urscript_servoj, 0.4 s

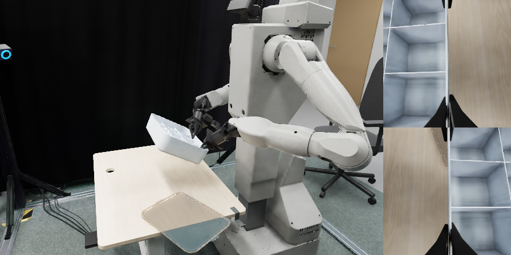R joints 28 -43 15 135 31 -12 42, 324 -97 192, 45 63 -63, 82 -1 58, 3. L joints 1 56 -50 -134 -20 30 24, 327 31 190, 45 -63 -64, -81 2 -58, 3. Camera 778 1106 714, -32 -88 -34, -94 35 0
servoj([0.4814, -0.7517, 0.2658, 2.3599, 0.5436, -0.2126, 0.7348]) # right
rq_move(248) # right
servoj([0.0195, 0.9722, -0.8707, -2.3450, -0.3479, 0.5160, 0.4243]) # left
rq_move(247) # left

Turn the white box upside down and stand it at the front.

servoj([0.5611, -0.7675, 0.2498, 2.3391, 0.4649, -0.2303, 0.7856]) # right
rq_move(255) # right
servoj([-0.0359, 0.9569, -0.8930, -2.3263, -0.2623, 0.5442, 0.4573]) # left
rq_move(255) # left
